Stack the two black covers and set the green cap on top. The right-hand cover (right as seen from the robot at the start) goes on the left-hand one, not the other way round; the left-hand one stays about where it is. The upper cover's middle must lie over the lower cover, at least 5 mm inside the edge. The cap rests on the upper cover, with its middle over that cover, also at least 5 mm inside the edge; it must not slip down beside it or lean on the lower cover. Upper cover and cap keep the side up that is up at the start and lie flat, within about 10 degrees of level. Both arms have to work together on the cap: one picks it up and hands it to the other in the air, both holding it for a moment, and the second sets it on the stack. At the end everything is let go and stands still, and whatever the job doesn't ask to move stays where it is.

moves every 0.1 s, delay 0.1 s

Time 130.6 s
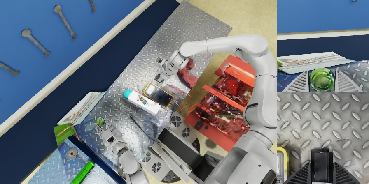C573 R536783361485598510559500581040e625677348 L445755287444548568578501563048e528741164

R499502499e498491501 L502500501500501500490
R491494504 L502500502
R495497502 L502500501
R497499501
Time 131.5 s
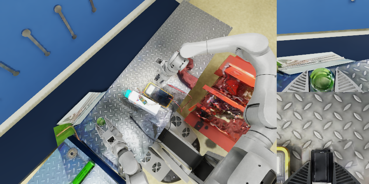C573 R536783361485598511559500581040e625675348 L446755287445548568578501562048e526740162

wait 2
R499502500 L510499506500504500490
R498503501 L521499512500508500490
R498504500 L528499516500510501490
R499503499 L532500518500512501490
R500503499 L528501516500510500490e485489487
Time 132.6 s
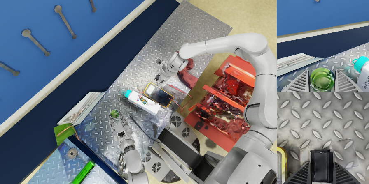C573 R536786361485598511559500581040e624674349 L465755298463547580591501542048e519735155

R501495500 L506501503
R501495500 L506501503
R501497499 L501500501
R501499497
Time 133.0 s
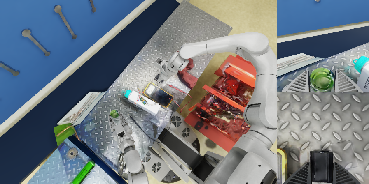C573 R536785362484598512559500581040e624673349 L465755298463548580591501541048e519735155

R501500497
hold
hold
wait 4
R500500500500500499514 L513501507500504500490
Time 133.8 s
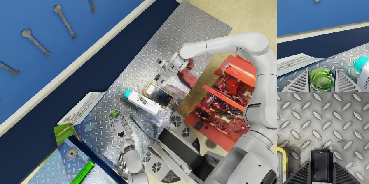C573 R536785361485598511559500581040e624673349 L465755298463548580591501541047e519734155

R500500500500500499514 L525501513500509500490
R500500501500500500511 L528499516500511500490
L529499517500511501490
L529498518500511501490e478487499
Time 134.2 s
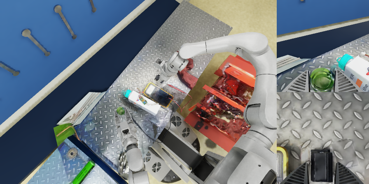C573 R536785361485598511559500581053e624673349 L476756303474548584596501529047e515732155

Re498493501 L515498510500507501490e483488497
R500492501e499489501 L512498509500506502490
R495480503 L524499514500510501490
R499480500 L527498517500511501490
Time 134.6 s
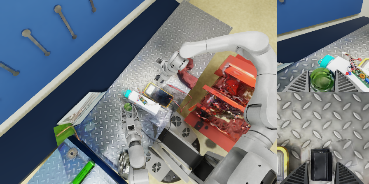C573 R536783361485598511559500581053e624671349 L487756309486548587599501515047e509729155

R502489499 L512498510500506501490
R501482498499497498517 L513497511501506501490
R501472497498495497517 L523498515501509501490e481490509
R498465499498494497508 L526498518500511501490e478489513
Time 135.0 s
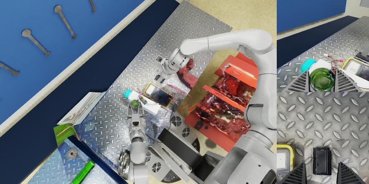C573 R536775360487599509557500582065e623667349 L498756314498548588600500503047e503727158

R498478500499496498500 L512497511500507502490
R498477500500496498500e491480500 L514496512501507501490
R499470497499494497500e488474499 L524498516501509501490
R496463498499493497500 L525496518501510501490
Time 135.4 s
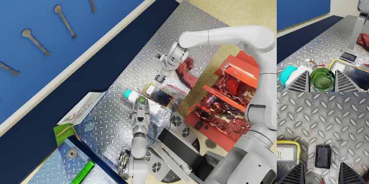C573 R536765359490599507551500586069e619661349 L508756319510548587599500489047e497724163

R498478499499496498500 L512495512501506501490
R498480496499496498500 L511496514501506502490
R497473490498494497500 L523499518500509501490
R495467490498493497500e480470494 L525495522501510501490
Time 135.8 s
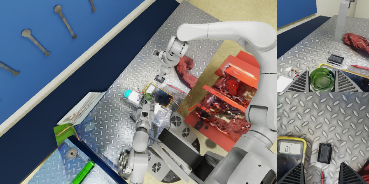C573 R535754358493600504544500590069e614654348 L518757324520548585597500477047e492723170

R496479494499496498500e486474494 L511493515501506502490
R492486489500496498500 L506493519501503501490
R491491481499496498500 L511498523501502501490
R492493480499496498500 L511497523501502501490
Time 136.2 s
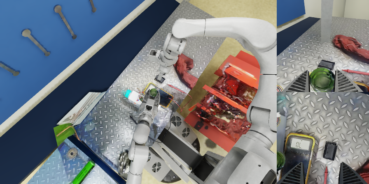C573 R532747353495600501538500593069e608646347 L526756331528548583595501468047e489722179

R495495485499497498500 L507497520501502501490
R497497489e489484493 L503497515
R498499491500499498500e490482493 L502496513
R494497494 L501498512
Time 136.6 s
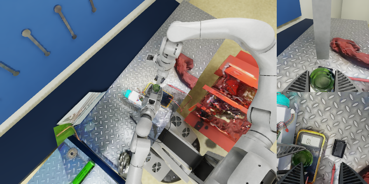C573 R530745346498600499534501594069e604642345 L530755338530548582594501465047e488723187

R495499495500499500500 L499500510
R497500496 L499499508
R498501496e494488494 L499499507
R499501495e494486493 L498500507
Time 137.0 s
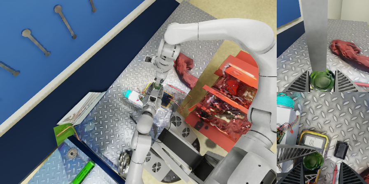C573 R528745343498600499532501595069e601639343 L531755341530548583594501465047e489724191

R497498499501499500500 L498500506
R498499499 L498500506
R499500499 L498500506
Re495492496 L498500504
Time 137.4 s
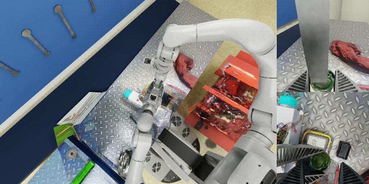C573 R527745342499600499531501595069e600636342 L532755343530548583594501465047e489724193

Re496493496 L497500502
R499499503 L497501501
R500500503 L497501501
R500501502 L497501501
